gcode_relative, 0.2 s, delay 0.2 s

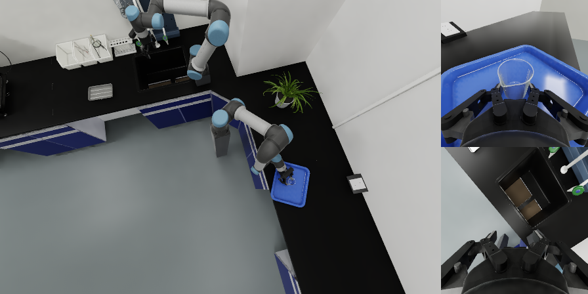R 328 -300 442, 1 -1 -100, -65 -76 0, 85. L -418 881 28, -31 76 -57, 92 38 0, 54. Camera 140 763 1468, -7 -23 -97, -95 30 0

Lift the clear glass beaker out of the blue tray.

T2 G91 G1 X17.1 Y2.0 Z31.2 A-0.2 B-0.1 C-0.8 S13.5
